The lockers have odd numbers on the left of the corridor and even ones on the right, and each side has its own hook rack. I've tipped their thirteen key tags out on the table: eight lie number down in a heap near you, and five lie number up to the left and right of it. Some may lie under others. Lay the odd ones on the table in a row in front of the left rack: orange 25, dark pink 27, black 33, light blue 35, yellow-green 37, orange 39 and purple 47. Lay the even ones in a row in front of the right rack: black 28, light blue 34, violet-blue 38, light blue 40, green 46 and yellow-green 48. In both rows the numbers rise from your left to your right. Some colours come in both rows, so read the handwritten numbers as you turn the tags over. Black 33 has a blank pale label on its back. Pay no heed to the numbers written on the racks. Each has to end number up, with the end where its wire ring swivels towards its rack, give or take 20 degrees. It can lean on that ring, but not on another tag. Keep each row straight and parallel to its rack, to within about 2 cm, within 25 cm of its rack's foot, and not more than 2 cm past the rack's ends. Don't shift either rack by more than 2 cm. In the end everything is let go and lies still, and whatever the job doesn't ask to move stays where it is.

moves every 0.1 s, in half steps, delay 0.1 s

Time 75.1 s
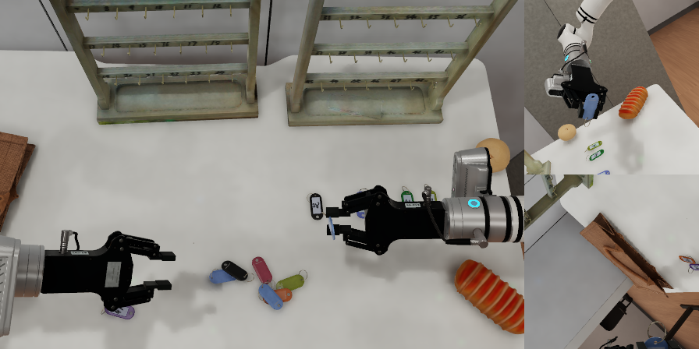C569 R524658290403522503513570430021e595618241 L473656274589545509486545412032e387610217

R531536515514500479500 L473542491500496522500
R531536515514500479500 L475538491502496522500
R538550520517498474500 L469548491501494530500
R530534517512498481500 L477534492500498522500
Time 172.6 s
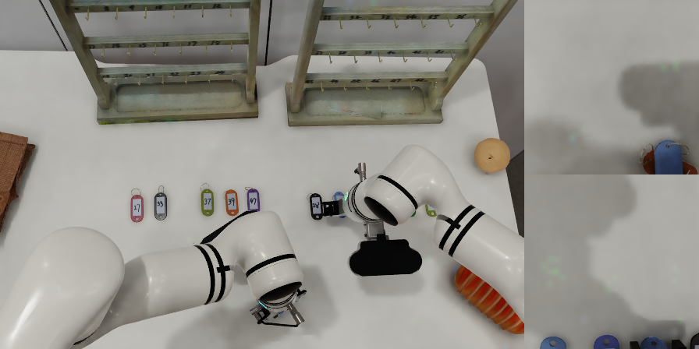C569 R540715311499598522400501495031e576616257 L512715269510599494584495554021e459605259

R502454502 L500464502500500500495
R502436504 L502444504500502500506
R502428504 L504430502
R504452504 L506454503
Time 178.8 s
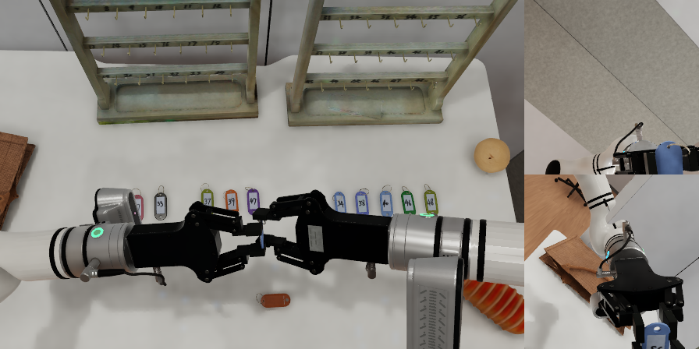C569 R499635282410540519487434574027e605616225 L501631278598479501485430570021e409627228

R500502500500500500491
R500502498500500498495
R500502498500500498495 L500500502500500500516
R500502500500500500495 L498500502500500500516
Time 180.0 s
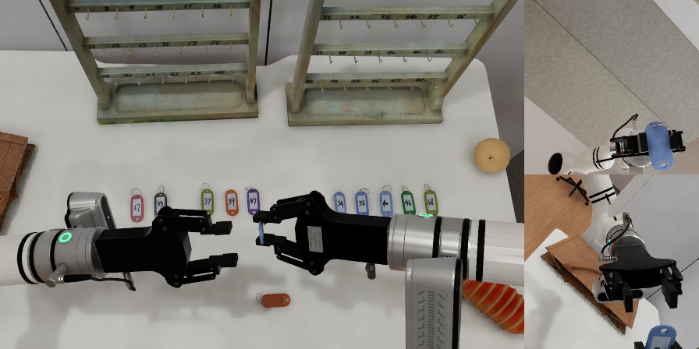C569 R499636282411540519486434574023e605616225 L493630276598479501484430570035e406626227

L485500492
R500500500500500500506 L485502494
L485500494
L488500497
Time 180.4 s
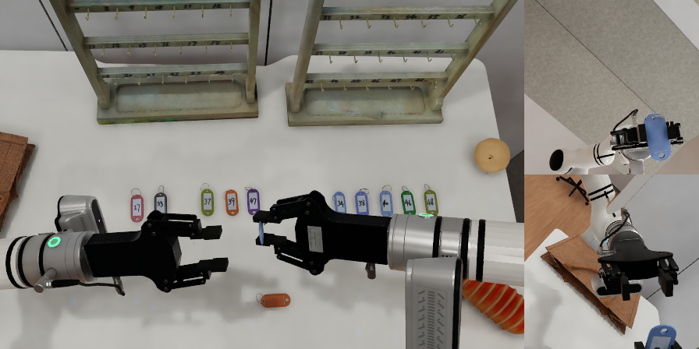C569 R499636282411540519486434574023e605616225 L490630275598479501484430570035e405626225

L494502499
hold
hold
hold
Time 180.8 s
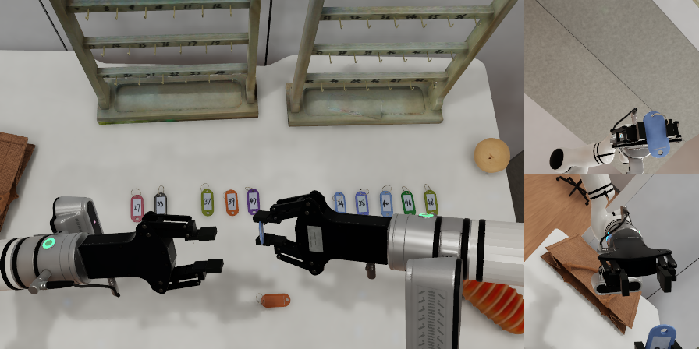C569 R499636282411540519486434574023e605616225 L489630275598479501484430570035e405625225

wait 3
R507512507504500498500 L488502499
R515524514509500495500 L478506500500500502500
R502546522511498489500 L478506500500498504500
R483560526516496486500 L484504500499500506500
R473560531518496486500 L484504500
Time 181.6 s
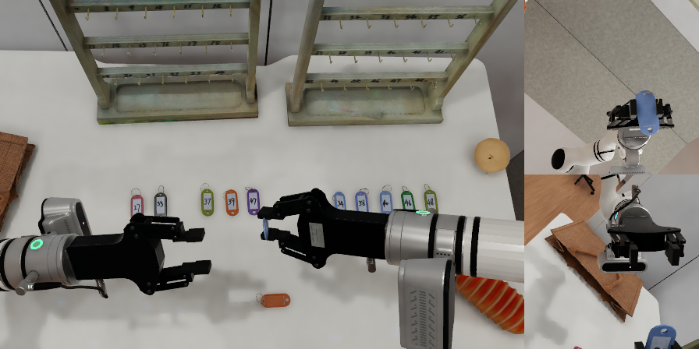C569 R500642286413544522481429568023e604617226 L486631274598481501485430570035e403624225

R480538522511498491500 L490504501
R478538522513496491500 L492502499500500504500
R473552527518494486500 L488502499501500506500
R467560529518494484500 L484506498501498506500
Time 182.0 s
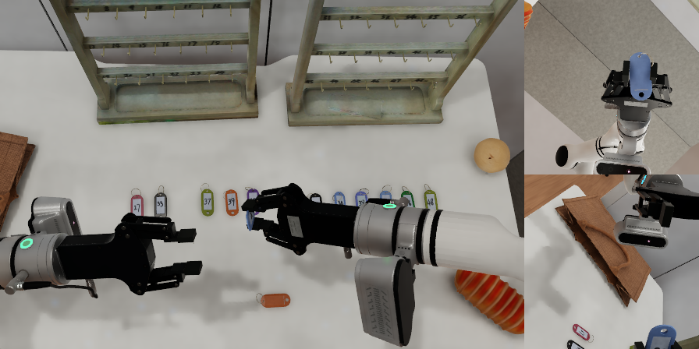C569 R496652291416549525473425560023e599620231 L483631274599483501487430570035e402623224

R465556530520494484500 L486508499499500506500e497500492
R463558528520492482500 L486508499499500506500
R467548523516492484500 L488504501
R467548525518492482500 L486506499499500506500
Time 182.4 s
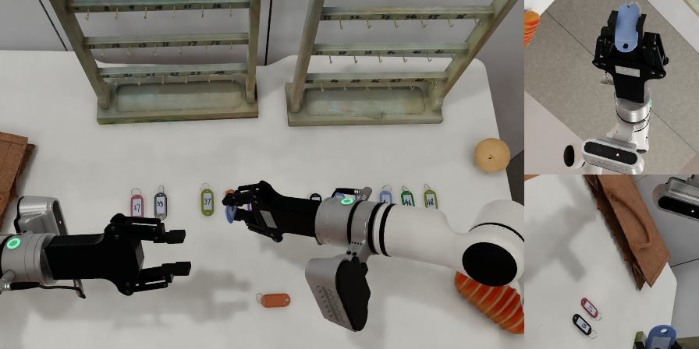C569 R490664297422556528461421548023e593623237 L480632274599487502490429570035e400623223

R467554529520492478500 L486508497499500508500
R470540517516492484500 L490506499
R470540517516490484500 L490508499499500506500
R467552525521488476500 L486508497499500508500
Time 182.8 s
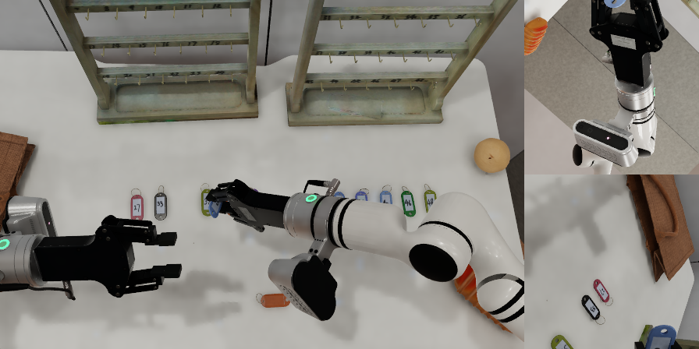C569 R485673302428562532448422536023e585625242 L478633274600491501492429570035e398621223

R474536515514492483500 L490506497
R473530511514490485500 L492508497499498506500
R476546520519488476500 L490510497499498506500
R468552521521484472500 L490512495499500508500
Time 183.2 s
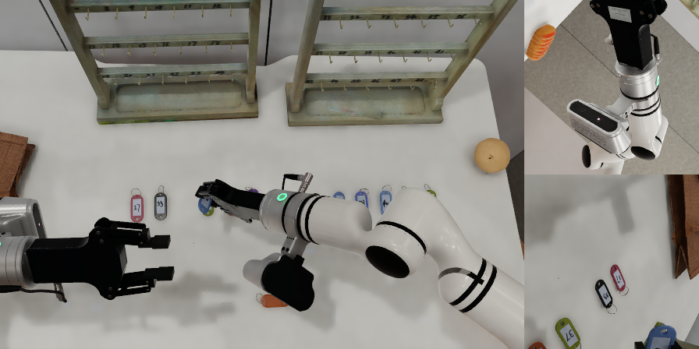C569 R481682307436568535435427523023e578626247 L476634273600495502495429570035e396620222

R466548519519484472500 L492514495499500508500
R470544517519484470500 L492512495499500508500
R472542515519482470500 L492514495499500508500
R474540513517482470500e442474536 L492512495499500508500
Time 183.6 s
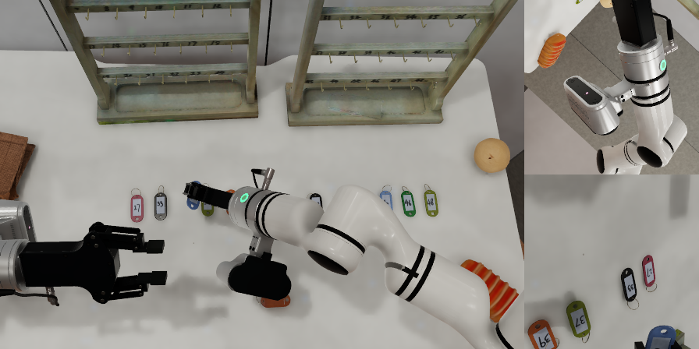C569 R475691312447575539420440505023e566625253 L474636272600500502499429571035e395618220

R476540514515482469500e440468538 L492512495499500510500
R476532516517480470500 L492510495499500510500
R479532512515480467500 L492508497501500508500
R483534506513480467500 L492508497501500508500
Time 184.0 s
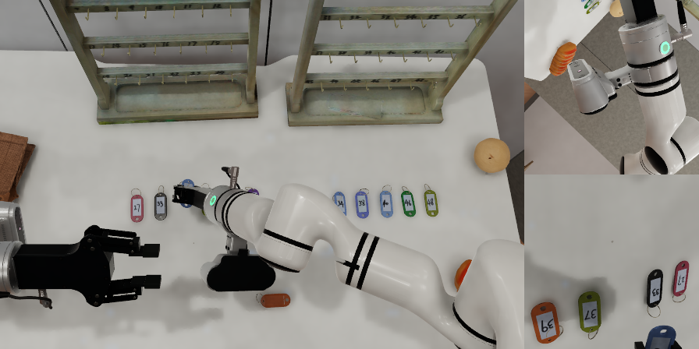C569 R472699315459581542409459489023e554620259 L473638271600506501503429571035e392617219

R485532505513480467500 L492508497499498508500
R492536501508488481500e447480505 L494506499
R492540497503494494500e468490501 L496504500
R500538502
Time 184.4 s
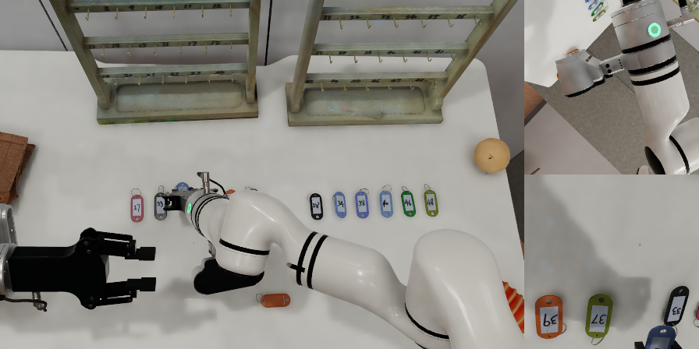C569 R470706316468584544406476477023e542617260 L471639271600509502505429571035e391616218

R500534498
R499526494
R498522496
R500514498
